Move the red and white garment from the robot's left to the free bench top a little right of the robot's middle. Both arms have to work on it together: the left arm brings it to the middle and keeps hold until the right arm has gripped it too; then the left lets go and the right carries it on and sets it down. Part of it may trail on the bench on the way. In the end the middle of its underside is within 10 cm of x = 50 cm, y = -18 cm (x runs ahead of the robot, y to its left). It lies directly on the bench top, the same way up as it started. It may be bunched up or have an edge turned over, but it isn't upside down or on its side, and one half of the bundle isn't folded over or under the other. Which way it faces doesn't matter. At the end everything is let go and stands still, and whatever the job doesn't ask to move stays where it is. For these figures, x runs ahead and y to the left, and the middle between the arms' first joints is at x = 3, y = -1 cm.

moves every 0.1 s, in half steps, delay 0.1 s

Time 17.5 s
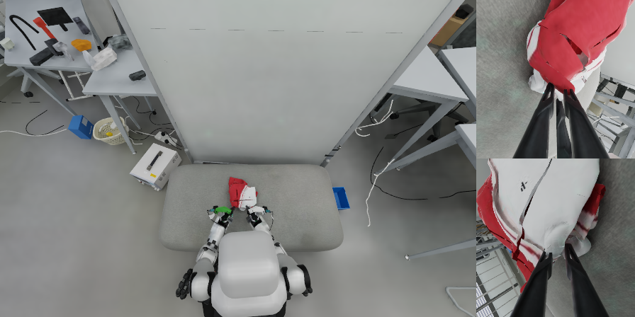C563 R508798323470568567528574439012e540756258 L489792322538564567531423556009e458755254

R502480498
R504476499
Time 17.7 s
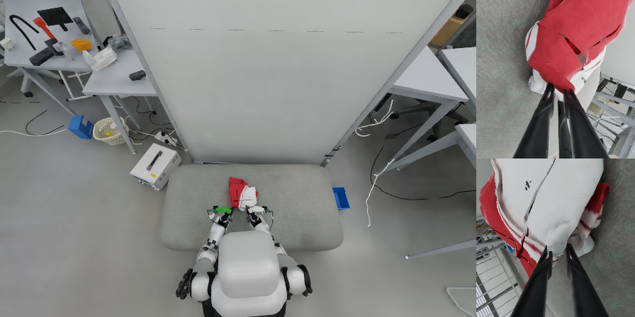C563 R507796323470567567528574439012e540756257 L489792322538564567531423556009e458755254

R506476499
R508486501
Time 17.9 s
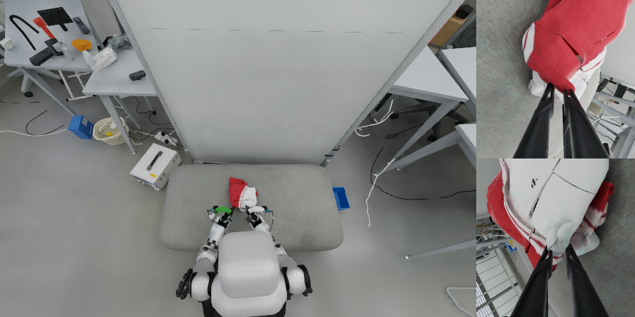C563 R507793322470567567528574439012e540756256 L489792322538564567531423556009e458755254

R508498501e514500504
R506500501e513500506
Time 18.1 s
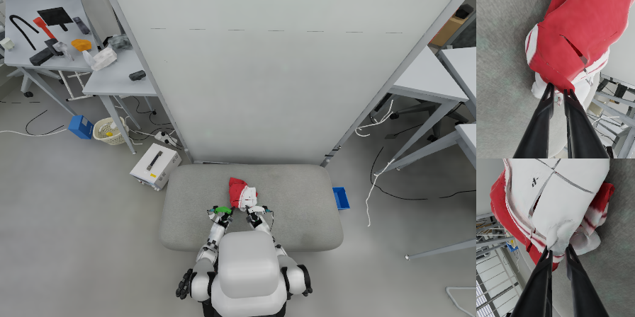C563 R508793322470568567527574438012e541757256 L489792322538564567531423556009e458755254

R502498502
R502498502
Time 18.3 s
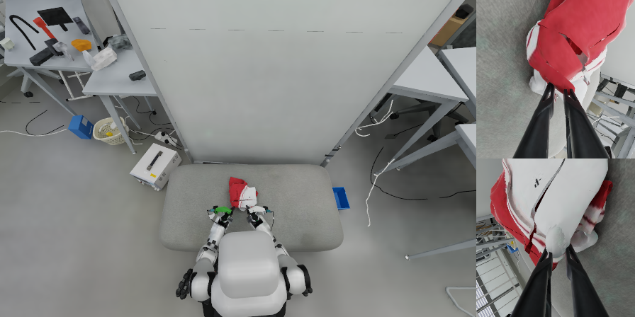C563 R508793322470568567527574438012e542756256 L489792322538564567531423556009e458755254

R504498503
hold
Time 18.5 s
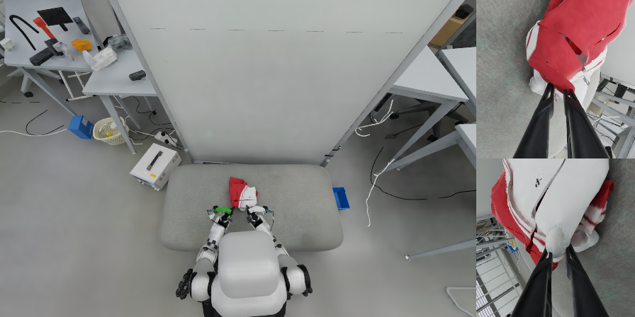C563 R508793322470568567527574438012e542756256 L489792322538564567531423556009e458755254

hold
hold
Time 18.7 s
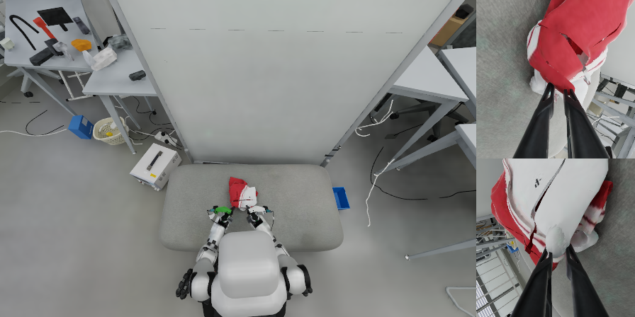C563 R508793322470568567527574438012e542756256 L489792322538564567531423556009e458755254

hold
hold
hold
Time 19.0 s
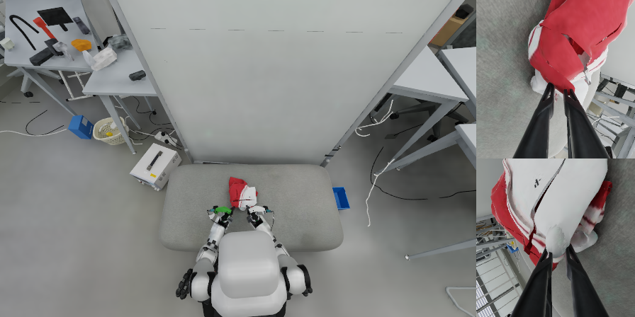C563 R508793322470568568527574438012e542756257 L489792322538564567531423556009e458755254

hold
hold
L500500500500500500522
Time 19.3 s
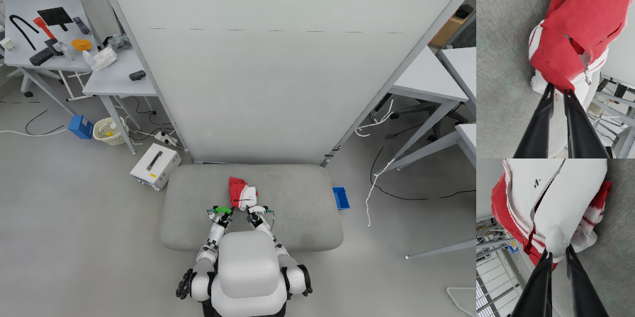C563 R508793322470567568527574438012e542756257 L489792322538564567531423556009e458755254

L500500500500500500522
L500500500500500500516
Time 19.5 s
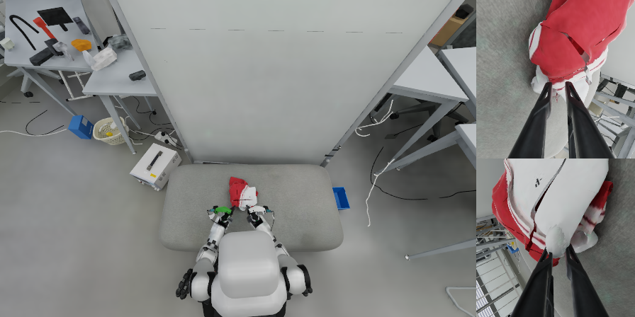C563 R508793323471567568527574439012e542756257 L489792322538564567531423556028e458755254

hold
hold
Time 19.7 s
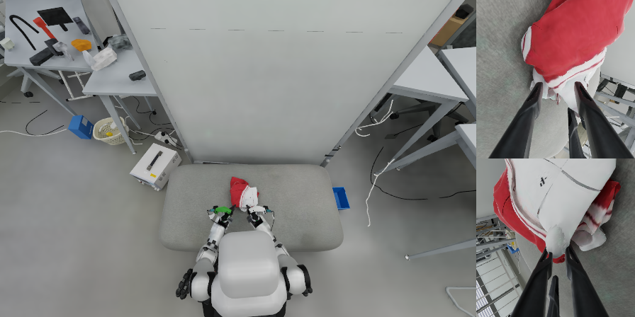C563 R508793323471567568527574439012e542756257 L489792322538564567531423556029e458755254

hold
hold
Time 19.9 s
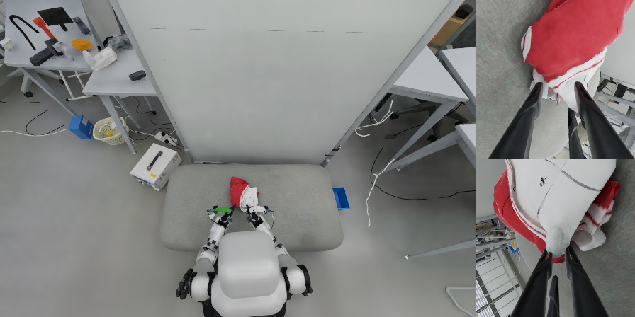C563 R508793323471567568527574439012e542756257 L489792322538564567531423556029e458755254

L486478486500500500512
L472456472500500500512
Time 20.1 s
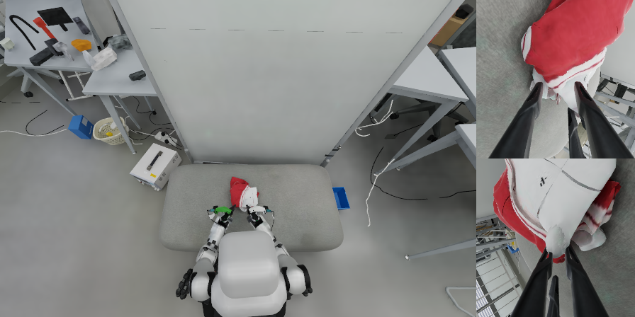C563 R508793323471567568527574439011e542756257 L488790320539564566531423556034e456756252

L462448468502498502507
L464448469
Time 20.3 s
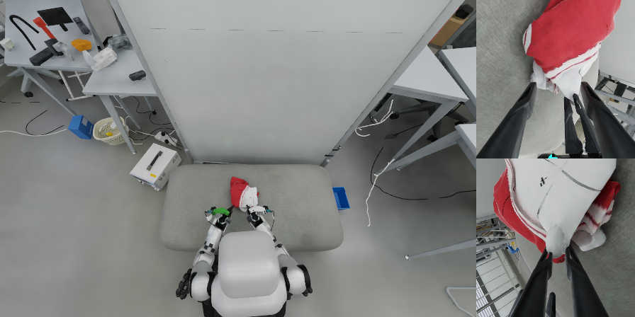C563 R508793323471567568527574439011e542756257 L485785317538564567532423556040e452756249

L478470483
L491492495
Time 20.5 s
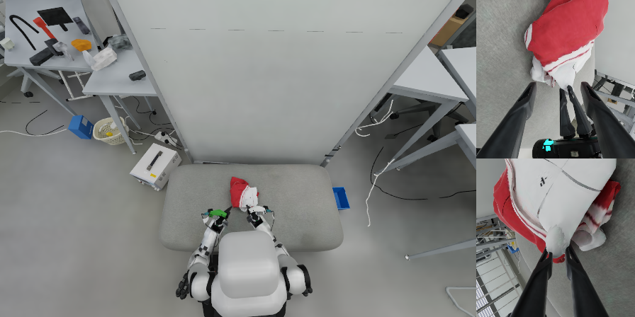C563 R508793323471567568527574439011e542756257 L482781315537564567531423556040e448755247

hold
hold
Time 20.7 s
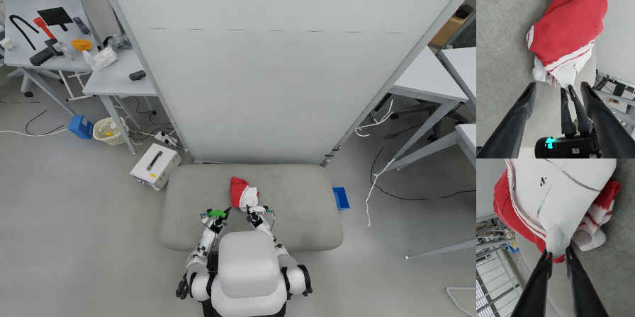C563 R508793323471567568527574439011e542756257 L482781315537564567531423556040e446755247

R547508509498514502490e517502496
R652514526498546502490e552504491
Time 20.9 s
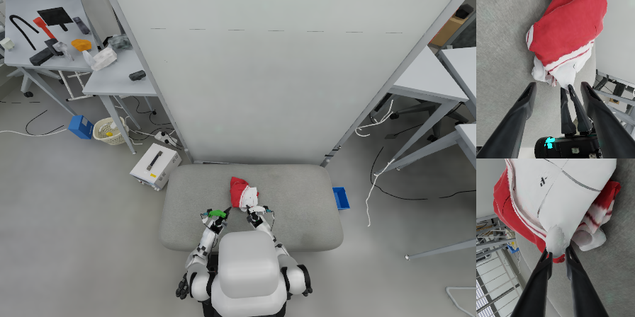C563 R511793323472568568525574437011e545757256 L482781315537564567531423556040e446755247

R738508532500570498490e579502485
R705498520503558496490e567498485
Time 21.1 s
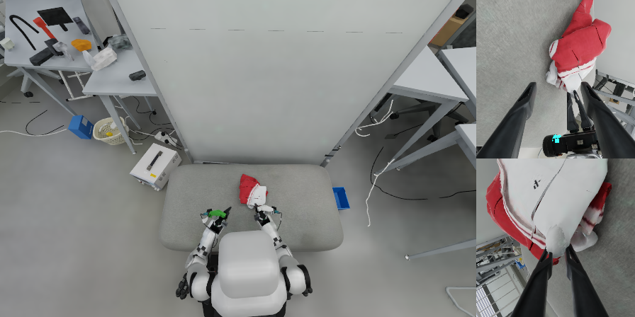C563 R535794326490568573509573433011e551757255 L482781315537564567531423556040e446755247

R594494506502526498490e529498494
R522496501500506500490
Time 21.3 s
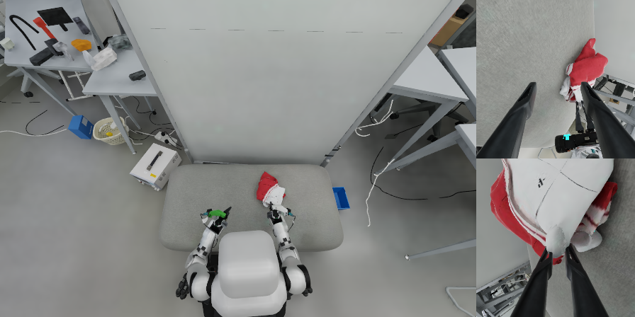C563 R546794327498567574502574433011e555757254 L482781315537564567531423556040e446755247

hold
hold
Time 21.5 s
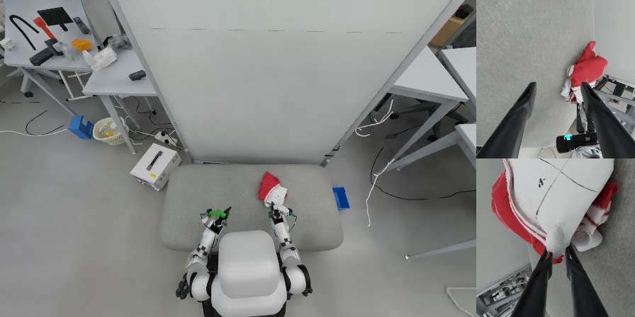C563 R546794327498568574502574432011e555757254 L482781315537564567531423556040e446755247

hold
hold
R504510503e499500504
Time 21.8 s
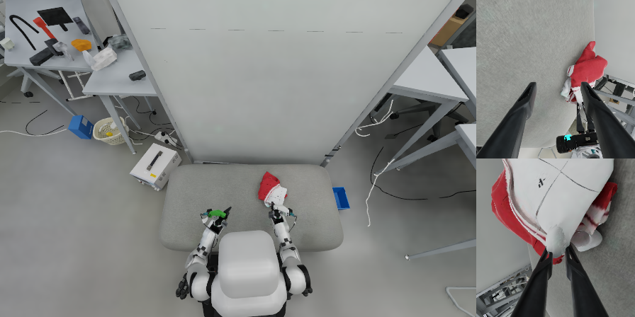C563 R546794327498568574502574432011e555757254 L482781315537564567531423556040e446755247

R510530501e499498508
R510534499e499496510
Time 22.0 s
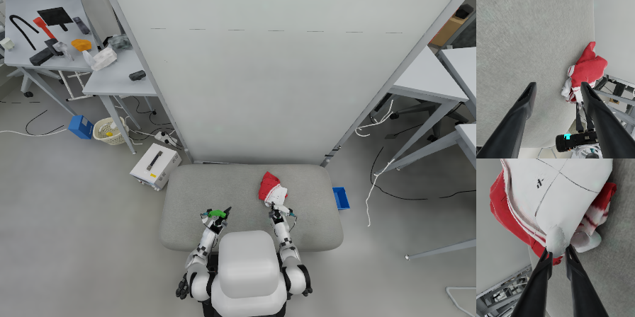C563 R548796327499567574501574433011e555757255 L482781315537564567531423556040e446755247

R502518498e499498506
R498504500
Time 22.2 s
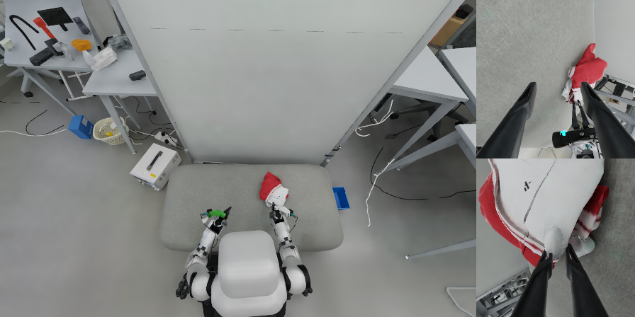C563 R548799327499568574501574432011e555756255 L482781315537564567531423556040e446755247

hold
hold
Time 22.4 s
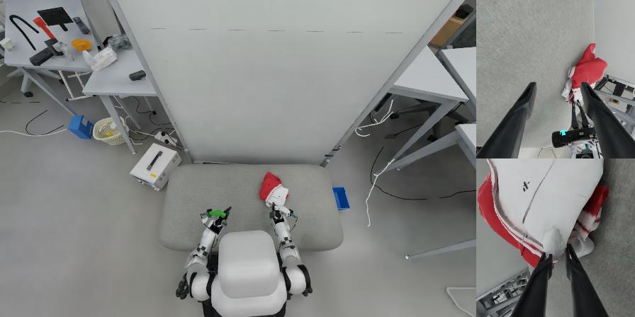C563 R549799327499568574501574432011e555756255 L482781315537564567531423556040e446755247

hold
hold
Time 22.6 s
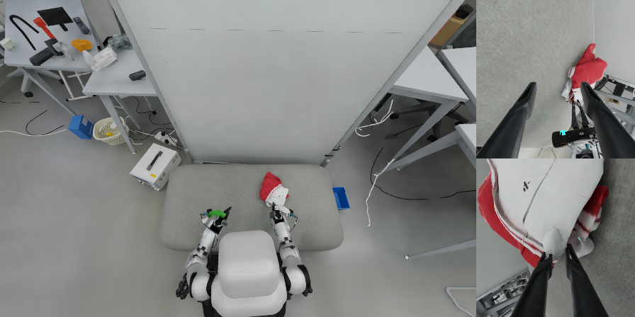C563 R548799327499567574501574433011e555756255 L482781315537564567531423556040e446755247

hold
R498500500500500498519
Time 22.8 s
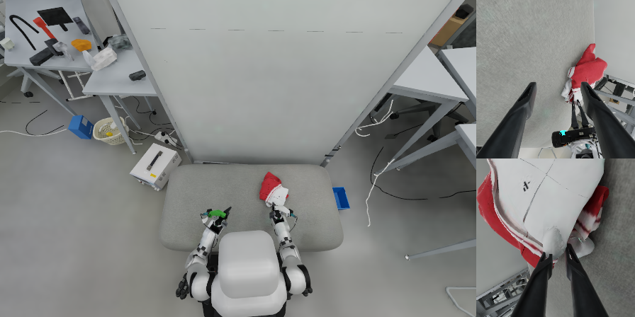C563 R548799327499568574501574432011e555756255 L482781315537564567531423556040e446755247

R498500500500500500519
R498500500500500500515
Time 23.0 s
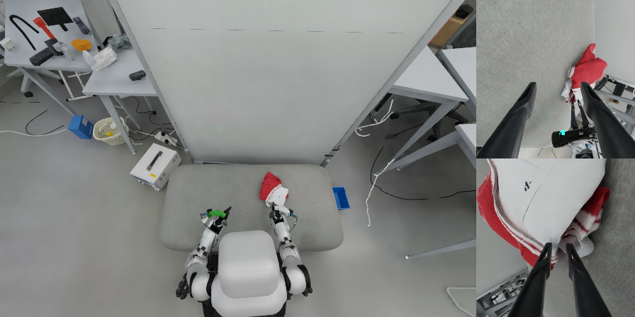C563 R548799327499568574502574433027e555756255 L482781315537564567531423556040e446755247

hold
hold
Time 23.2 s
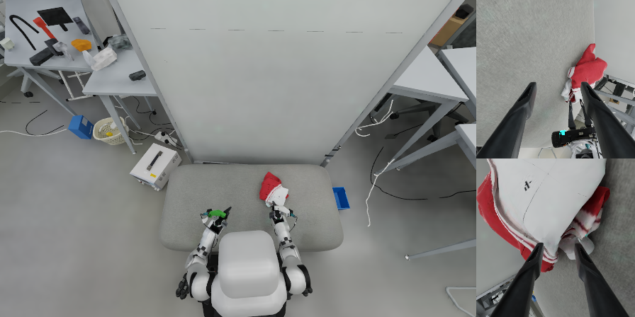C563 R548799327499568574502574433029e555756255 L482781315537564567531423556040e446755247

hold
hold
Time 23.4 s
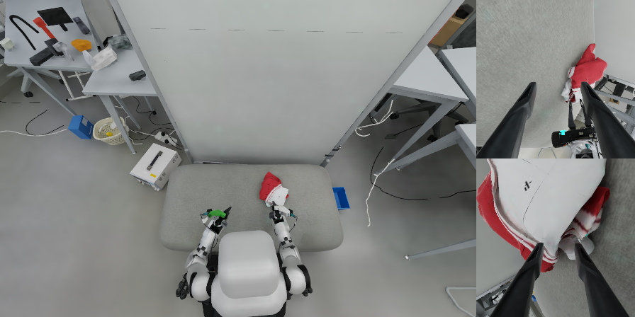C563 R548799327499568574502574432029e555756255 L482781315537564567531423556040e446755247

R500478484500500500512
R501454468500500500512
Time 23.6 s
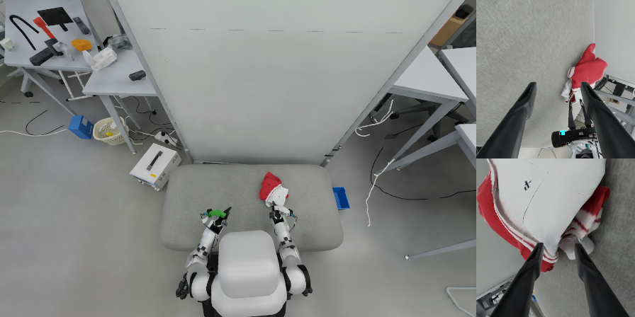C563 R547797326498567574502574433034e556757253 L482781315537564567531423556040e446755247

R508448459502502500507
R508448459
